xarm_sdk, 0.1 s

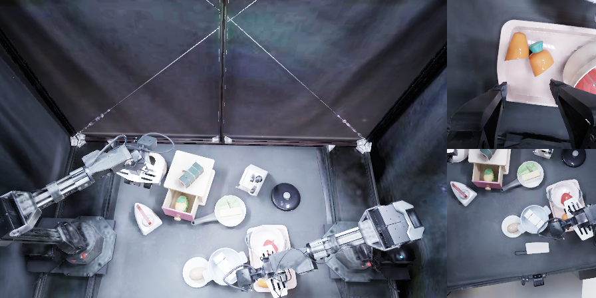R -92 -177 71, -3 -6 -100, 97 25 -4, 50. L 163 246 211, 4 -4 -100, 26 97 -3, 28. Camera -220 1 1242, 45 -1 -89, 2 -100 2
right.set_servo_cartesian([-91.7, -176.7, 70.5, -177.5, 3.0, 104.7])
right.set_gripper_position(628)
left.set_servo_cartesian([162.7, 246.3, 210.6, -178.1, 2.9, 165.3])
left.set_gripper_position(355)

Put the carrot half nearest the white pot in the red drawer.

right.set_servo_cartesian([-90.8, -171.0, 73.2, -177.2, 6.0, 108.6])
right.set_gripper_position(612)
left.set_servo_cartesian([165.2, 264.1, 217.4, -178.5, 2.0, 165.0])
left.set_gripper_position(351)
